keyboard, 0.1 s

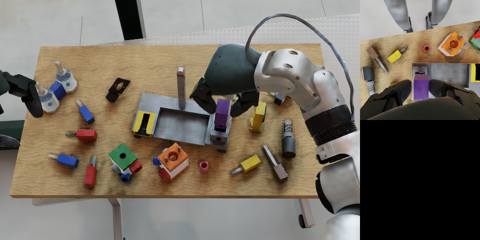R 55 594 325, -7 96 -25, -98 -2 18, 23, tips -26 64 123, -24 94 121, -53 37 50. L -256 556 281, 58 73 -34, 38 13 92, 50, tips 22 51 121, 23 108 118, 49 35 46. Camera 803, -3 89 46, 100 3 0

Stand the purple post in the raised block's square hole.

R> f1 x23 L> z6
